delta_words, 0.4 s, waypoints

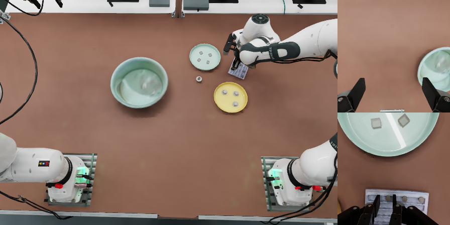R 368 1012 638, -2 100 -1, 40 1 92, 28. L -480 621 671, 5 100 3, 100 -5 0, 89. Camera 1038, -1 94 33, 100 1 0

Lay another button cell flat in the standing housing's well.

R down 4 away 3 tipright 1 open 1 L right 0
